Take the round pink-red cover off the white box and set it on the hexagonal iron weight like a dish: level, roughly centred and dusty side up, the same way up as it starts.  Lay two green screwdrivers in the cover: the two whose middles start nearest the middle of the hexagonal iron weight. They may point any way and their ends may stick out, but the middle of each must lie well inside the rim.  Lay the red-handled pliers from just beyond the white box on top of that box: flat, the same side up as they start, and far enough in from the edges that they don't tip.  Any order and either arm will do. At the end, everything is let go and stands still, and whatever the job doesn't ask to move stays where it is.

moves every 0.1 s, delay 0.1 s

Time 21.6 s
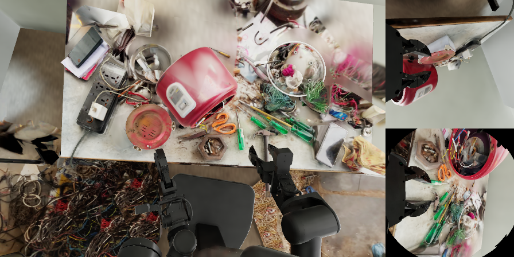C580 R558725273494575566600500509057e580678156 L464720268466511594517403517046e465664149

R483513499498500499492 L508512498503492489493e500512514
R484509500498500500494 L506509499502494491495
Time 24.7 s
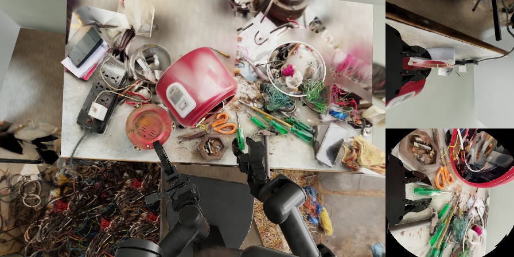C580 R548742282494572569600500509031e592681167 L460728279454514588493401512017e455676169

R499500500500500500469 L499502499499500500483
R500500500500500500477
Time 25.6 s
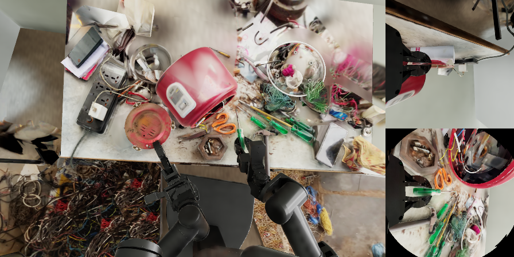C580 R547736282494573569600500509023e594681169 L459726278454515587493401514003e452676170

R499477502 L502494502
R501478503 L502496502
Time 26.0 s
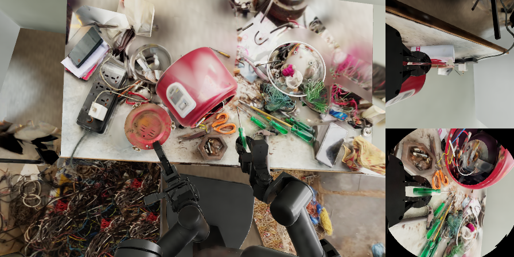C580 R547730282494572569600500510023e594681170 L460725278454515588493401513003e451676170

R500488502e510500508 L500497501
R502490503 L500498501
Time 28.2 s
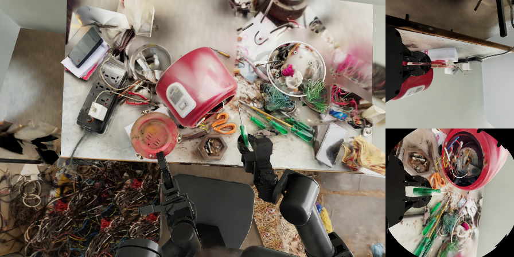C580 R547722282490572569599501513023e601681175 L465722266470513594496401512003e442667161

R502498501500496499490 L514504464498513500498
L509503476498508500498
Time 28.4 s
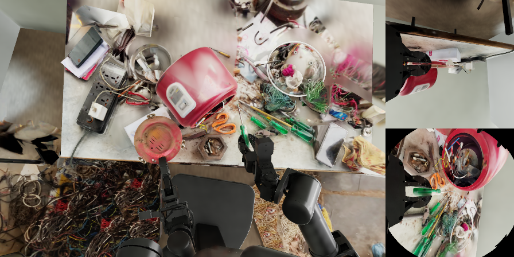C580 R547722282489572568599500516023e602680176 L468723259479513597497401513003e438664159

R501498501500498500490 L510503478499509500498
R500498500500497500490 L517500474500513500498
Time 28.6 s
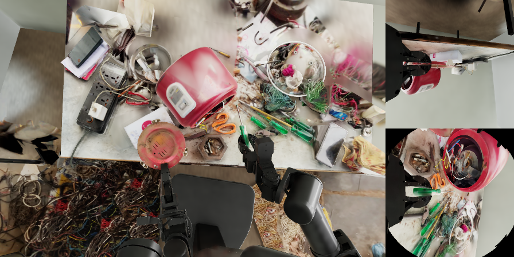C580 R547722282488572568598500518023e603680176 L470722256485513598497401513003e434660157

R501498500500497499490 L514504472499512500498
R500497500500496500490 L518505476499514500498e486485497
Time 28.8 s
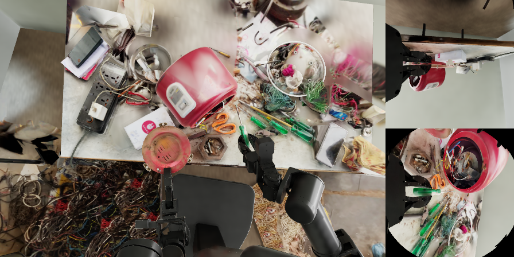C580 R547721282486572568598500521023e605679177 L475723249497513599499401513003e430657157

R500496501500495500490 L523505478499518500498e483486501
R502496501500496499490 L526506483498519501498
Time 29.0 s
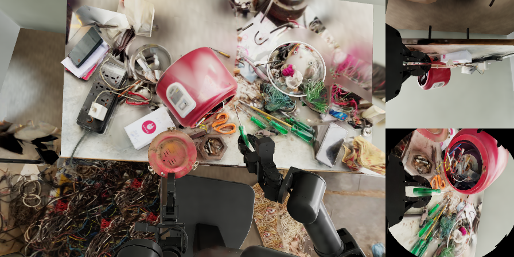C580 R547721282484572567597500523023e606679178 L479723246507513599500401513003e428655157

R501496501500496500490 L527505491499519501498
R500496501500495500490 L530504503500520500498
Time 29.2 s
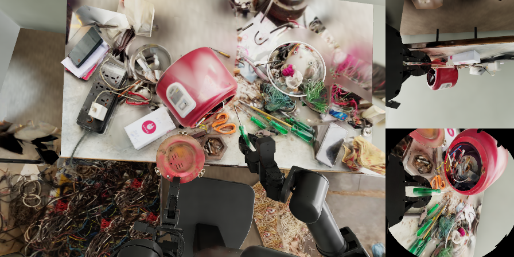C580 R546720282482572567596500526023e608679179 L485724243520514597503401514003e423653160

R502496501500495499490 L530505511500520500498
R501496501500495500490 L528504519500518500498
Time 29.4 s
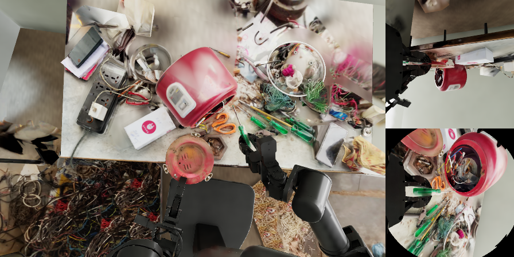C580 R547719282479573565595500531023e610678180 L493725246538515591505401514003e419654167

R501497501500496500490 L527504523500516501498
R502498501 L520502521501512500498
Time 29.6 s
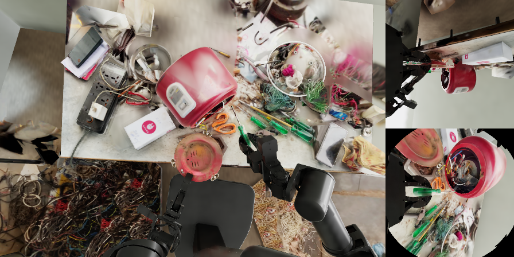C580 R547718282477573565594500533023e611677181 L498725250547514587506401513003e417655172

R500497500500497500490 L519502522501511500498
R500497500500496500490 L521504525500512501498e497507520
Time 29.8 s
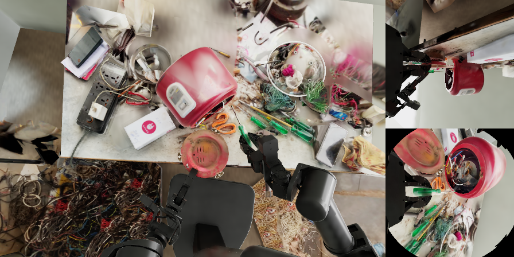C580 R546718282476573564594500535023e612677181 L501726253553515584507401513003e416656176

R502497501500497499490 L522502529501513500498e498508522
L510508519501507500498
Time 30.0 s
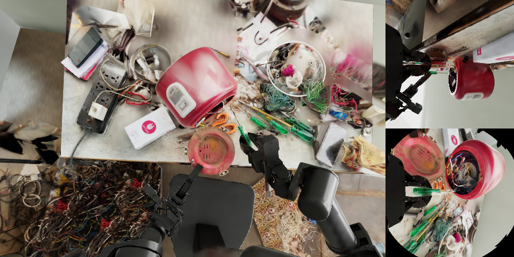C580 R547717282475573564593500537023e613677182 L507727258561514578508401512003e416658180

L500515510
L500512501499499500522
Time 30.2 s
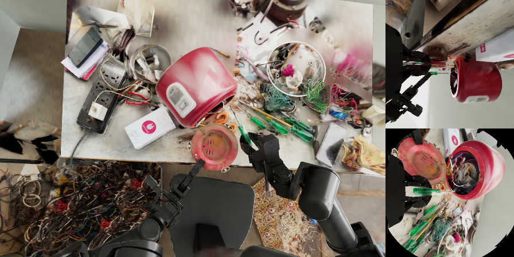C580 R547717282475573564593499537023e613677183 L507729260562514577509401511003e416659181

L500504501499499500522
L500501501500499500517
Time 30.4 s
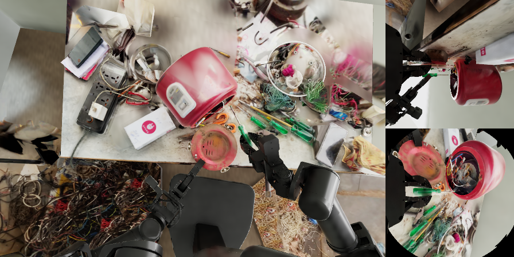C580 R547717282475573564593499537023e613677183 L507730260562514577509401511017e417660181

L499501501500500500506
hold
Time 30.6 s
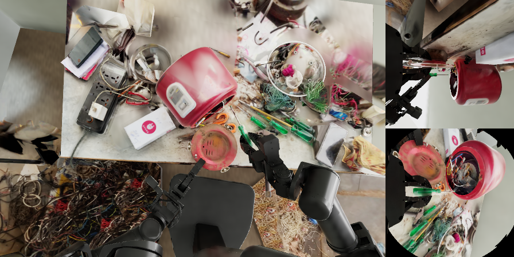C580 R547717282475573564593499537023e613677183 L507729260562513578508401511022e417660181

L499503501
L499502501
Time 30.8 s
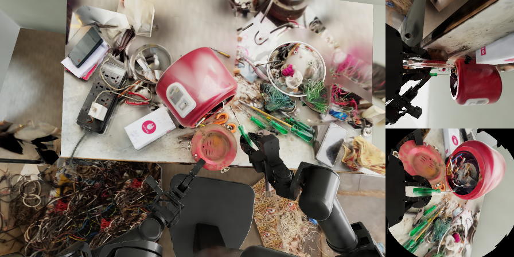C580 R547717282475573564593499537023e613677183 L507730260562514577509401511022e417660181

hold
L491498489
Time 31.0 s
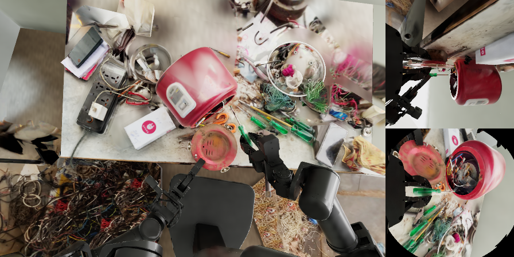C580 R547717282475573564593499537023e613677183 L507730260562514577509401511022e417659181

L483497478
L481498474
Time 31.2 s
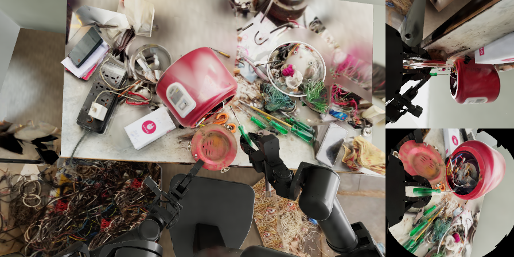C580 R547717282475573564593499537023e613677183 L504729256562513577508401511022e415657180

L489498484
L495491493
